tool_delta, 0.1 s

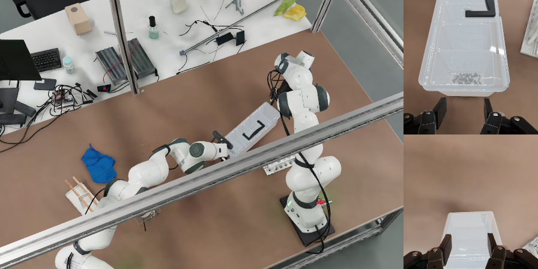R 397 2278 1497, -40 82 -40, 70 -1 -72, 55. L 113 2280 1218, 40 83 39, 70 0 -72, 54. Camera 2366, 0 86 50, 100 0 0

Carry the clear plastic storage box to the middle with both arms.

R493500511501500500499 L508500510500500500499
